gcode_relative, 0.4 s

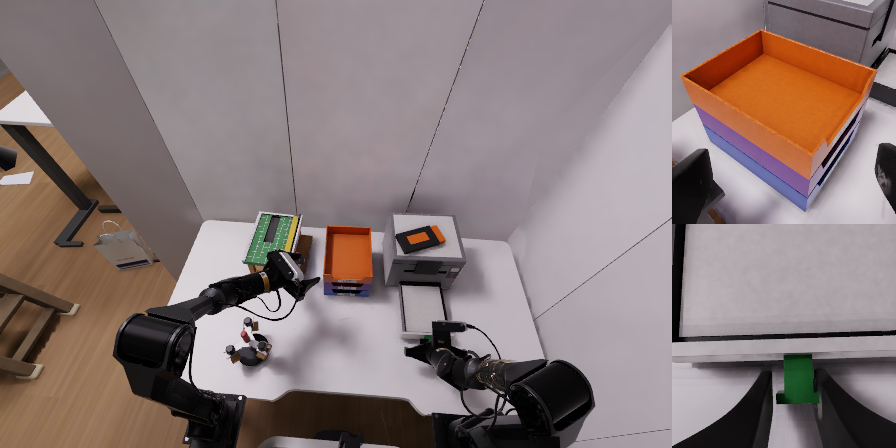R 221 -245 31, 53 2 -85, 5 -100 0, 22. L 350 118 192, 59 -70 -40, -76 -65 0, 89. Camera -99 12 972, 62 4 -79, 8 -100 2

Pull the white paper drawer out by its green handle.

T1 G91 G1 X0.8 Y0.2 Z0.5 A0.0 B-0.2 C0.1 S18.9
T2 G91 G1 X0.0 Y0.0 Z0.0 A0.0 B0.1 C0.1 S90.2
